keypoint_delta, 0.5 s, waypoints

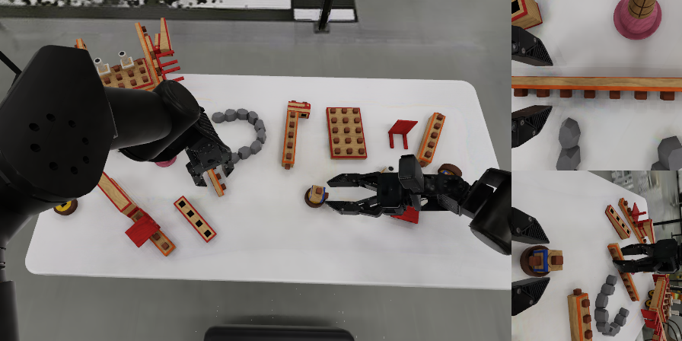R 180 682 227, -84 52 18, 21 0 98, 45. L -106 717 285, 0 100 0, 89 0 45, 53. Camera 740, 0 92 39, 100 0 0

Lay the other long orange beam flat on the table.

R500500500499500495501500504 L501509501464501482538501520
